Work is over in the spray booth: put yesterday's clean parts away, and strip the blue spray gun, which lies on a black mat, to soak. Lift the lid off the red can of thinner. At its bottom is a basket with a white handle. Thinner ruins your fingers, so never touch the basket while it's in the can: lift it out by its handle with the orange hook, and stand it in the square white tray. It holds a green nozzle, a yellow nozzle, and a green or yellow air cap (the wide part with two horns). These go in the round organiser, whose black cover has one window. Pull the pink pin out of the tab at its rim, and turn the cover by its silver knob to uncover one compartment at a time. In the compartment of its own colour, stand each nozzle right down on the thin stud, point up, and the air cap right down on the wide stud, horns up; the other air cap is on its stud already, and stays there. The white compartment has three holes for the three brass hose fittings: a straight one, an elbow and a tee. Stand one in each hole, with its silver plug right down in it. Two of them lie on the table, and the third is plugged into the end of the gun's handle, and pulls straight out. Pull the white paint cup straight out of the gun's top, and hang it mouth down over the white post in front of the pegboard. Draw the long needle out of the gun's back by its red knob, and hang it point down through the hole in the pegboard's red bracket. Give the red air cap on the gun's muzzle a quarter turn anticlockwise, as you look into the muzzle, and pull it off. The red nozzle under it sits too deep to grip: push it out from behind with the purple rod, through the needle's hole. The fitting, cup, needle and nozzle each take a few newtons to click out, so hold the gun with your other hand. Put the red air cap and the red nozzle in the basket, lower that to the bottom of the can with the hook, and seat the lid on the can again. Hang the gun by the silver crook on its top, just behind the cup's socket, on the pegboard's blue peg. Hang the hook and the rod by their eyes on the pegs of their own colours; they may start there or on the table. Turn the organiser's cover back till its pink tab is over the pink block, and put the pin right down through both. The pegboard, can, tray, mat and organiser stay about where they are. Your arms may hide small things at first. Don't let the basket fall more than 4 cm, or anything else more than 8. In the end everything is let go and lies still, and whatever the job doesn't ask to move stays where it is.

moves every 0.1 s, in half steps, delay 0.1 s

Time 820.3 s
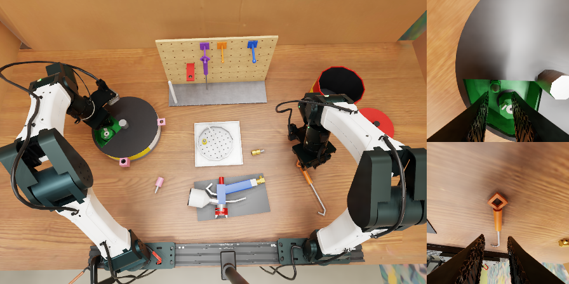C570 R572686294513593466593500537031 L409685335511598514581499441030

L540382510507504517506
L549412514499504519509
L553438521500504521507
L545460511496502518500
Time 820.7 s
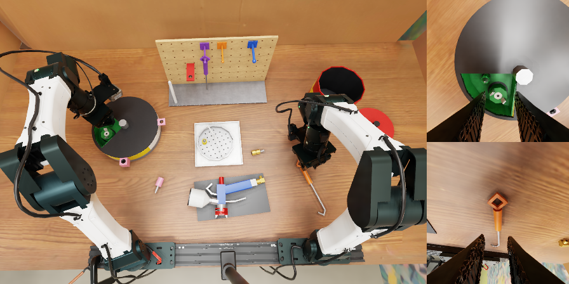C570 R572686294513593466593500537031 L415676333509599508579498438040

L530468508498498517500
L518476511502498515500
L510484510502498512500
L507488508501498511500
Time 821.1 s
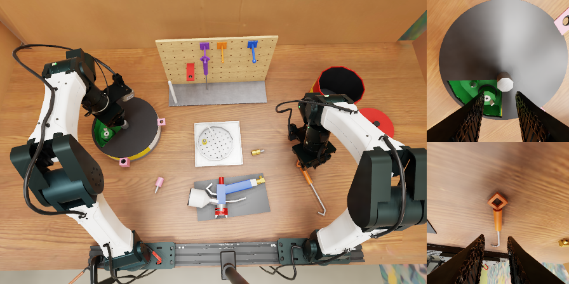C570 R572686294513593466593500537031 L421676332505600502578497437042

L507492505500498509500
L510496501499498507500
L512500500499500507500
L512504498497500506500
